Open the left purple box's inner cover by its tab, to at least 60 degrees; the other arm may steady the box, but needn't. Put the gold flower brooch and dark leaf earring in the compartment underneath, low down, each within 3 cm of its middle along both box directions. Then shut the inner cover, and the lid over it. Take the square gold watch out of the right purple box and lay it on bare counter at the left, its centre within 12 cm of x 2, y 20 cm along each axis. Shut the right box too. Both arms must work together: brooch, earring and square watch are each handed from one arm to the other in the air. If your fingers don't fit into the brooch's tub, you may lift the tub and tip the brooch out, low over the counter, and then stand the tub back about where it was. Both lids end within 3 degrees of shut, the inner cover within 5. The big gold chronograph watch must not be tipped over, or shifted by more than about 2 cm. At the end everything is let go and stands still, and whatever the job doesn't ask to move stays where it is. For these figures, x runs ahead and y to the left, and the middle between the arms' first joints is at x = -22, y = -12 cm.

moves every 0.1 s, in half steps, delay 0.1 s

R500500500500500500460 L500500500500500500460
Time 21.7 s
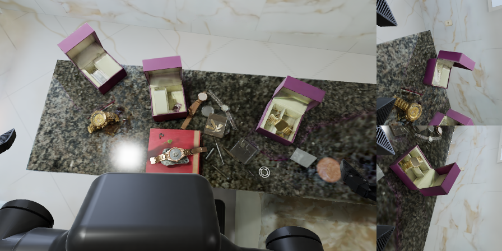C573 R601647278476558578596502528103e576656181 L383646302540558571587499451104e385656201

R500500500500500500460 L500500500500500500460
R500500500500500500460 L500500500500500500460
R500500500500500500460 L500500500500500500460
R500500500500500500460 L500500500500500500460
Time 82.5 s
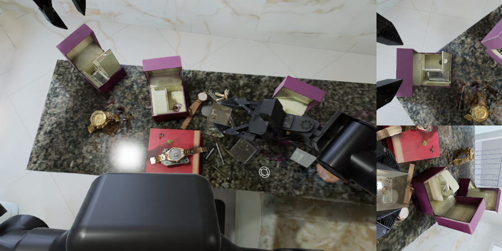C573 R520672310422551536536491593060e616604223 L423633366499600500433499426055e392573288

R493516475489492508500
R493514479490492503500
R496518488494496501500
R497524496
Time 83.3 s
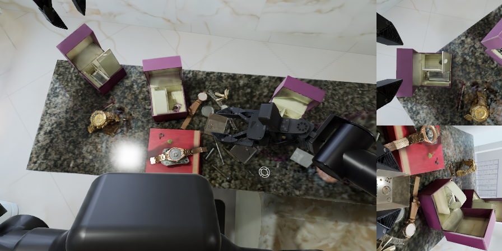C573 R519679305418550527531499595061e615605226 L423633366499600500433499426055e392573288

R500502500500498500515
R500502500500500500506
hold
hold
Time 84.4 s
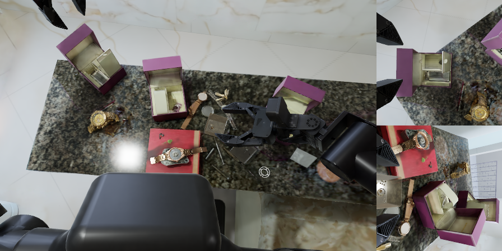C573 R520668304418550526531502595075e616604220 L423633366499600500433499426055e392573288

R501474504504500499488
R500496500500500500488
R500498500500500500492
R498498500500500500495
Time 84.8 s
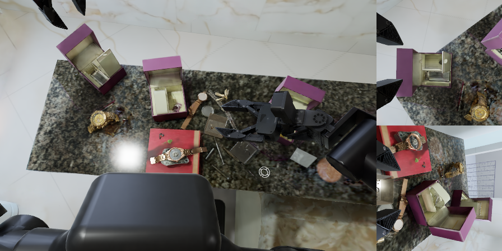C573 R521663304418550527531500595062e616603218 L423633366499600500433499426055e392573288

hold
hold
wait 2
R499498504504496499500e501500506
R494496515512488496500e500496526
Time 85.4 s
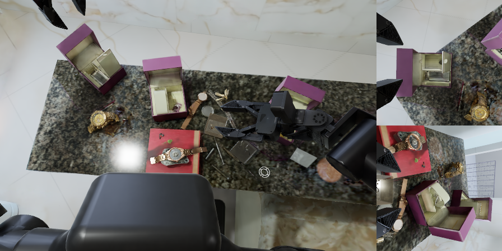C573 R520663305418550526530500595059e616603219 L423633366499600500433499426055e392573288

R490496530519476491500e497492555
R485498538528462484500e491486582
R479500541535450477500e482482603
R475508540537440473500e470476617
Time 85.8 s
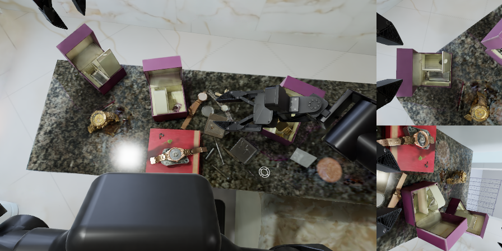C573 R518662310417554517508482598059e614601231 L423633366499600500433499426055e392573288

R479516535540430466500e455470627
R488528532541424458500e441464627
R500536532538422450500e426462623
R517538538535422445500e415460615
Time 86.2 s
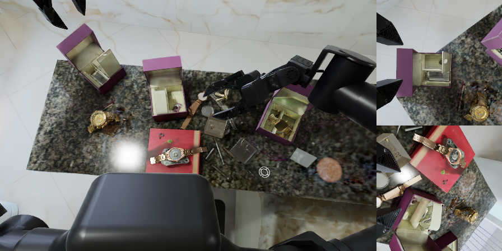C573 R515667316432573493451461578058e604595255 L423633366499600500433499426055e392573288

R532532544533426443500e407460600
R542522553528432442500e406462583
R546510556525442444500e410468567
R542498555522454453500e422474549
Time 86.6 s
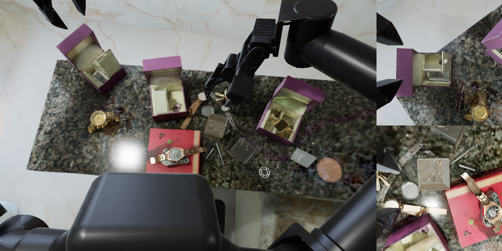C573 R523673324475596486407480531058e587587275 L423633366499600500433499426055e392573288

R534492546515466466500e440480532
R520494530509480479500e462488519
R510498515503494490500e483496508
R505500503
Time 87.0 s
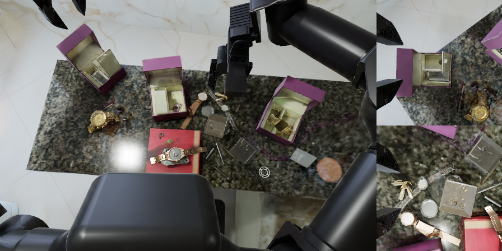C573 R528672332498600493400499510058e576584281 L423633366499600500433499426055e392573288

R504502499
R504504497
R504504499
R504504499
hold
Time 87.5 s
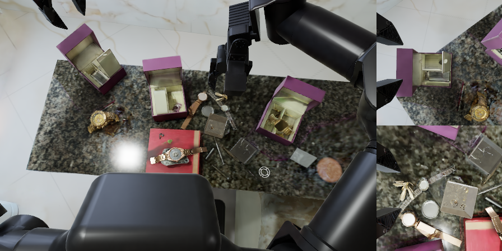C573 R528672332499600493400500510058e575584282 L423633366499600500433499426055e392573288

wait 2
R500512500
R500524502
R498528502
R500528502
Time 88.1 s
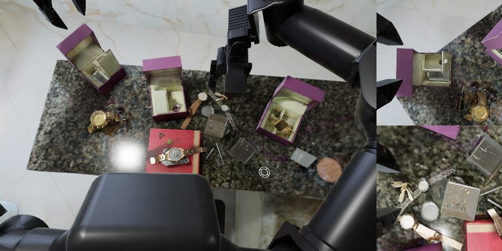C573 R529675332499600493400500510058e575585282 L423633366499600500433499426055e392573288

R500528502
R498528502502500502500
R498528502
R498528500
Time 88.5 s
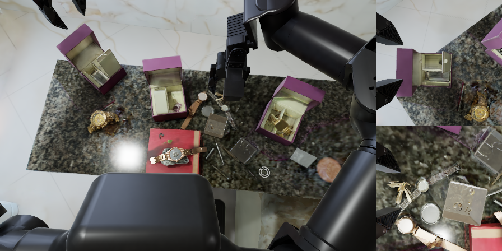C573 R529681333499600494400500509058e575588283 L423633366499600500433499426055e392573288

R498520500
R496520501
R496524501
R498520500
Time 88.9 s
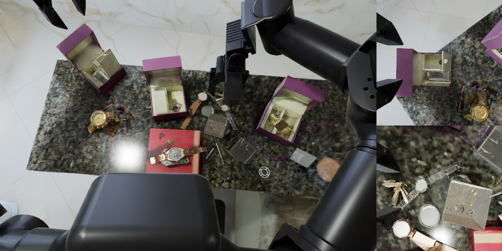C573 R529685333499600494400499509058e575590283 L423633366499600500433499426055e392573288

R498508500500500500495
R498502502500500500495
R498500500500500500490
R500500500500500500490
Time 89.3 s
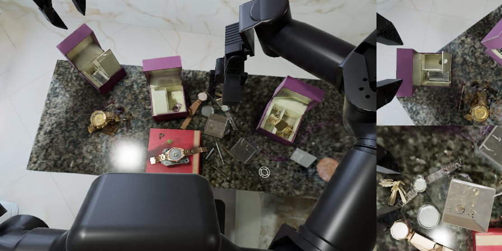C573 R529687333499600494400500509054e574591284 L423633366499600500433499426055e392573288

R500500500500500500490
R500500500500500500490
R500500500500500500490
R500500500500500500490
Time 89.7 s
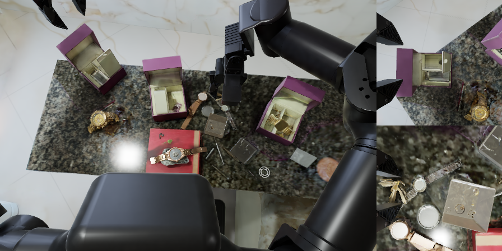C573 R529687333499600494400500509042e574591284 L423633366499600500433499426055e392573288

R500500500500500500490
R500500500500500500495
R500500500500500500495
R500472500500500500495
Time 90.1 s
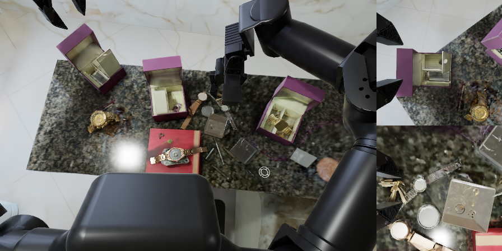C573 R529687333499600494400500509041e574591283 L423633366499600500433499426055e392573288

R500444500500500500505
R499428504
R499428504
R499456504
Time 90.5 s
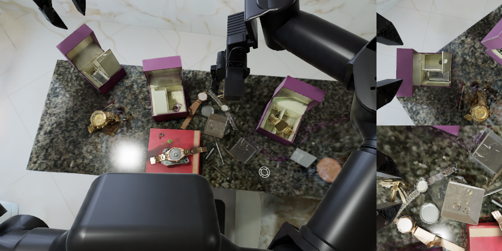C573 R529677332499600493400500510041e575587282 L423633366499600500433499426055e392573288

R499484504
hold
hold
R498498498e502500500
R494502497501502506500e506500497
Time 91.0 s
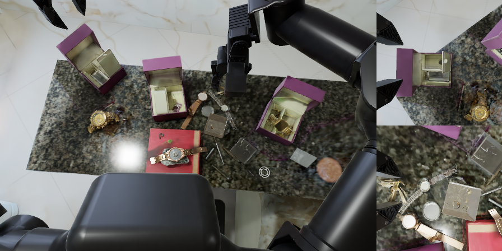C573 R529674333499600494400500509041e576584282 L423633366499600500433499426055e392573288

R487506496502502512500e513498492
R489510493502504514500e519498489
R482510488502504518500e524496485
R478510487505506524500e532496480
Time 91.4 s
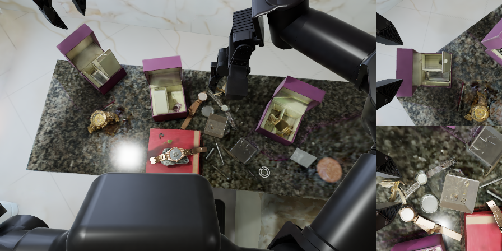C573 R526675332489599495401490511041e578584280 L423633366499600500433499426055e392573288

R472508484506506527500e535496475
R467506480504506532500e537498473
R461500479507506533500e538498471
R461494477507506535500e542498466
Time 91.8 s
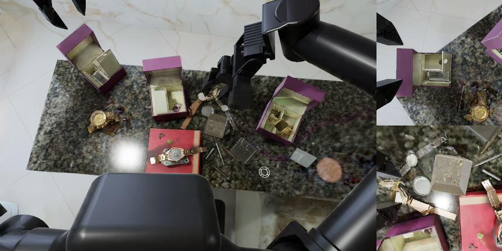C573 R518676329467594500407468515041e586584275 L423633366499600500433499426055e392573288

R454484472507506539500e542500464
R454476472508506543500e543500460
R451464468510504543500e541502458
R453456468510504543500e539504458
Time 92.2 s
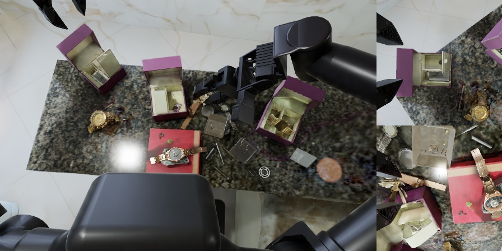C573 R507672324440580507422440515041e594584267 L423633366499600500433499426055e392573288

R451446464510502545500e537506459
R457440464510502545500e533506459
R459432463510502545500e531506459
R465430464510502541500e527508462
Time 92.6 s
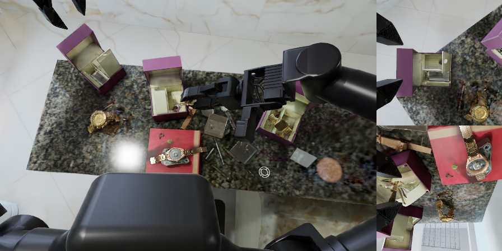C573 R497659317417554514447416511041e601585259 L423633366499600500433499426055e392573288

R471432464509502537500e525508464
R477434467509502535500e522508467
R484440470506500531500e516508472
R489452475505500524500e513506478
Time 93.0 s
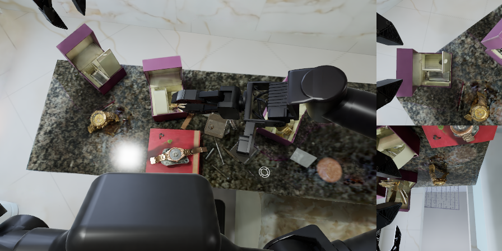C573 R490645310406528518472404505041e606586252 L423633366499600500433499426055e392573288

R491464481504500518500e510504483
R496478488503500510500e507502489
R499494496e503502495
hold
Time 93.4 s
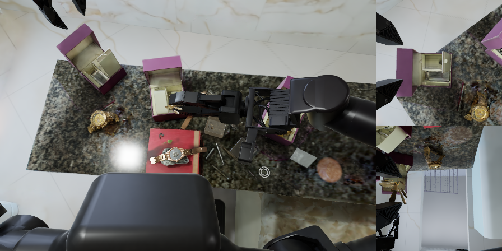C573 R489639307403517518483402503041e608587249 L423633366499600500433499426055e392573288

hold
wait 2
L522506487497502490500e492506497
L575518456486506468500e479524497
L624520419472508443500e467542494
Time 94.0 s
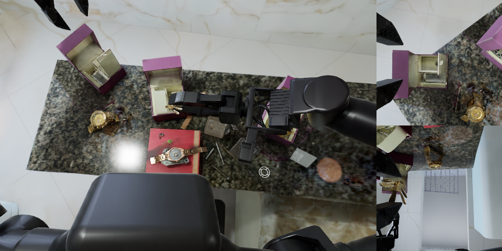C573 R489638307403517519483402503041e608587249 L428633363506600497432502427055e391574288

L636506399465508436500e461552493
L612486404466506442500e462548489
L568484434476504461500e473534492
L523496473492502485500e485518494
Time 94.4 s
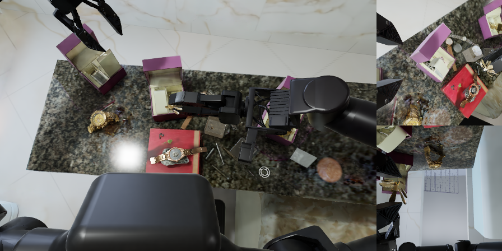C573 R489639307403517519483402503041e608587249 L453632345544586475431515429055e385582287

L503502494
hold
hold
hold
